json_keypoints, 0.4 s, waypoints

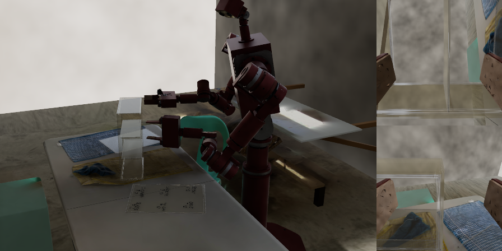R 531 -151 314, 99 10 0, 10 -99 0, 68. L 503 31 226, 98 -21 -1, -1 0 -100, 68. Base. Head 22 60. Camera 296 1954 951, 1 -94 -34, -100 -2 0
{"right": {"points": [411.5, -163.5, 314.3, 526.3, -107.2, 314.2, 535.4, -195.1, 314.5]}, "left": {"points": [385.3, 55.8, 227.1, 502.4, 31.0, 182.5, 503.0, 30.9, 270.1]}, "base": [0.0, 0.0, 0.000], "head": [0.392, 1.051]}

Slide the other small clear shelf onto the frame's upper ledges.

{"right": {"points": [406.6, -163.5, 336.0, 521.2, -104.5, 335.0, 530.8, -198.1, 335.0]}, "left": {"points": [379.2, 55.9, 248.6, 496.5, 32.4, 200.8, 497.0, 31.5, 294.7]}, "base": [-0.1, 0.0, 0.000], "head": [0.388, 1.046]}
